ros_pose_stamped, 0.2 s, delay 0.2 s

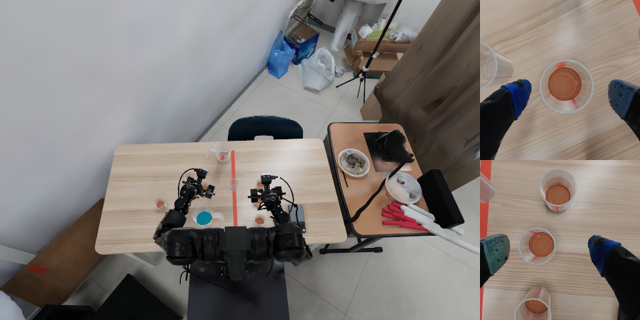R 313 -140 137, 57 4 -82, 9 -100 1, 70. L 374 145 78, 52 -24 -82, -41 -91 0, 70. Camera -171 5 1276, 50 -3 -87, -3 -100 2
right_pose: {position: {x: 0.3129, y: -0.1402, z: 0.1375}, orientation: {x: -0.952, y: -0.043, z: -0.301, w: 0.010}}
right_gripper: {position: 0.0700}
left_pose: {position: {x: 0.3741, y: 0.1447, z: 0.0782}, orientation: {x: 0.932, y: -0.201, z: 0.293, w: 0.066}}
left_gripper: {position: 0.0699}

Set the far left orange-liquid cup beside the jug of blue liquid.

right_pose: {position: {x: 0.3116, y: -0.1399, z: 0.1370}, orientation: {x: -0.953, y: -0.044, z: -0.300, w: 0.009}}
right_gripper: {position: 0.0697}
left_pose: {position: {x: 0.3758, y: 0.1469, z: 0.0629}, orientation: {x: 0.931, y: -0.200, z: 0.299, w: 0.064}}
